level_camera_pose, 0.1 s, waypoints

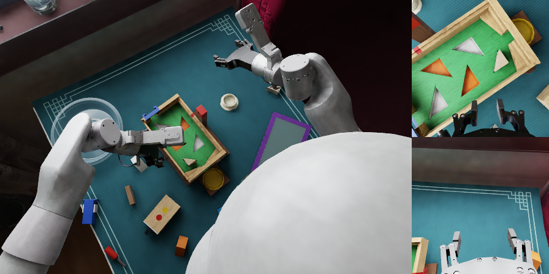R 64 703 438, -52 58 63, 78 2 63, 71. L -128 815 174, 42 90 6, 12 1 -99, 30. Camera 916, 0 97 26, 100 0 0
R516676360448558563578502563071 L468704293542590506512501401030

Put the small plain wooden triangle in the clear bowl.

L473704293542591503506501400029
